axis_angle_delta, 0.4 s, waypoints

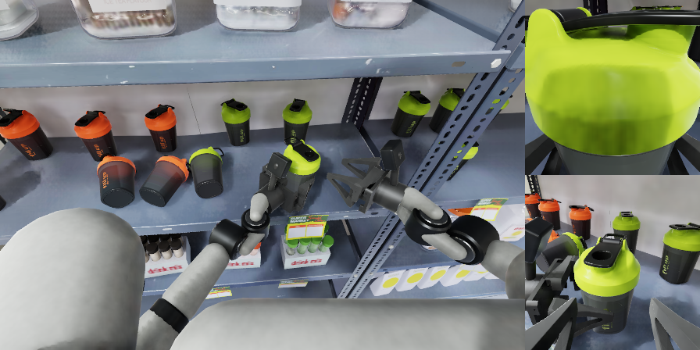R 461 -110 139, 68 73 -8, 74 -68 0, 58. L 517 -35 67, 73 -68 -5, -68 -73 -1, 76. Base. Camera 63 62 532, 70 -1 -72, 0 -100 1

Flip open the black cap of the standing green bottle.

right position: 0.0 0.0 0.0; rotation: -0.69 0.62 -0.36 0.1; gripper: 5.9
left position: 0.2 -0.7 0.1; rotation: -0.06 -0.01 1.00 13.5; gripper: 6.3
base: 0.0 0.0 0.0
